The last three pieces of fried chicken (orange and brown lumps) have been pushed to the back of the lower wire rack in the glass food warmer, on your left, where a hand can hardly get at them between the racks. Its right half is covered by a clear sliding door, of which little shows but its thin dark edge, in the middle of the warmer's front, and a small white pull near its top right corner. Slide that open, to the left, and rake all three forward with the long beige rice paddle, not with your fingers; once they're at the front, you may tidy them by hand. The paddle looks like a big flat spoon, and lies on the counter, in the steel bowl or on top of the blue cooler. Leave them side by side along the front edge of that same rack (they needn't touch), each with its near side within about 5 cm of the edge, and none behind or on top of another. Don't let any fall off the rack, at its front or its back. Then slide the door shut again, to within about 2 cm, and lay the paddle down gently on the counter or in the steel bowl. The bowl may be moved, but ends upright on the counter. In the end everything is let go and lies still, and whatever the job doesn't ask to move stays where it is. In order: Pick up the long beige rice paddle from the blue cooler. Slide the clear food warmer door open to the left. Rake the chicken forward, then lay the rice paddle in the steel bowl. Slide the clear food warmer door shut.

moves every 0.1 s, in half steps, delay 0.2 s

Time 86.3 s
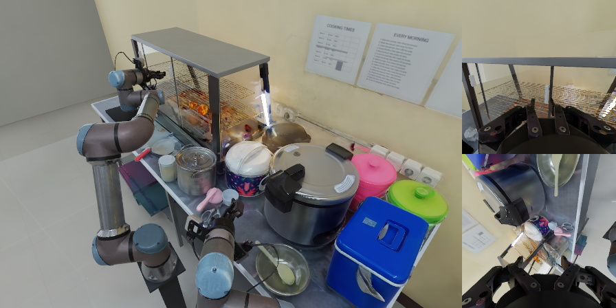C539 R497660380505542591428564474088 L406630598547524585588500452036

L530508526505528497490
L534508528505532497500
L532508525505528497500
L532506525505528497500
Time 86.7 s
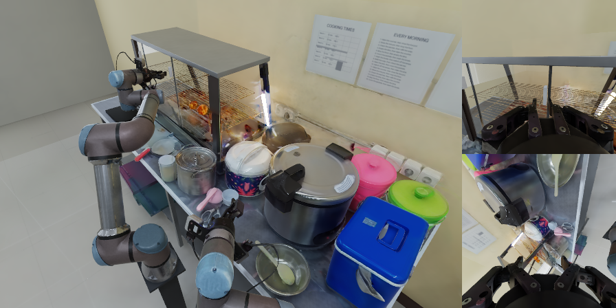C539 R497660380505542591428564474088 L409631601555522580583499444028

L532506525505528497500
L527506521503522498500
L522506517503514498500
L518504515502508499500
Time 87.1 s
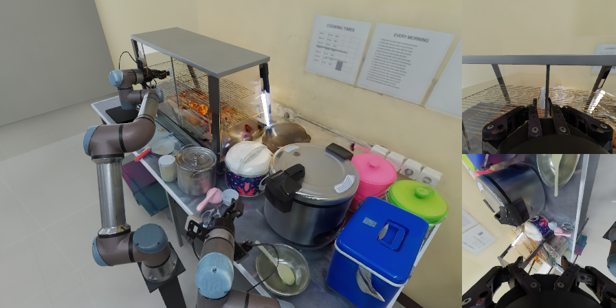C539 R497660380505542591428564474088 L413631604563520575576499436026

L515504512
L517502504500502500491
L520502497500502500491
L522502486500502500491
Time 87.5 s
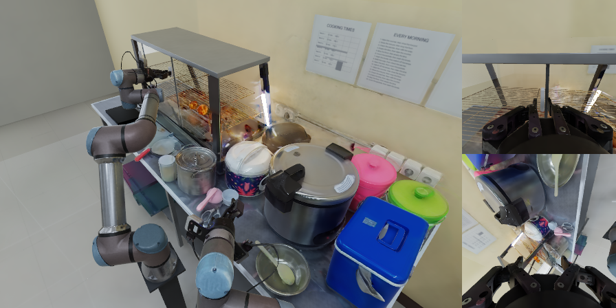C539 R497660380505542591428564474088 L415632605566519572574500432026

L528502476
L531496467
L535494462
L537494461
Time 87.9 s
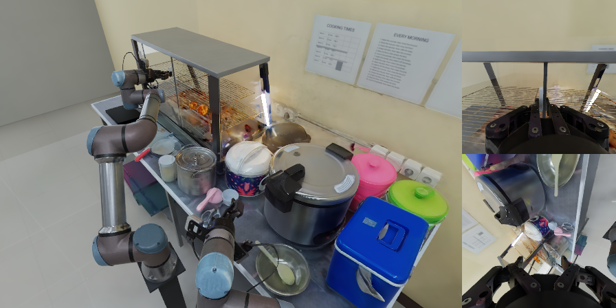C539 R497660380505542591428564474088 L417633605567520572573499432017

L536494459503504501500
L531494467
L533494466
L533494466
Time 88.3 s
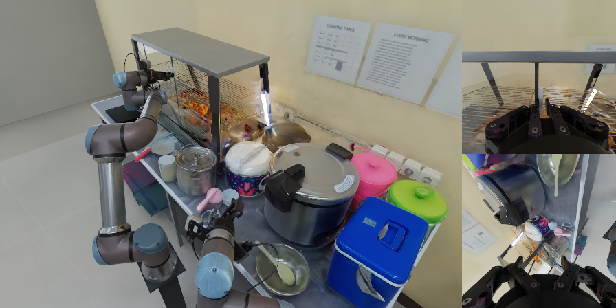C539 R497660380505542591428564474088 L421633600567520571573499432017

L535494462
L537494461
L538494458
L538494458500504500500
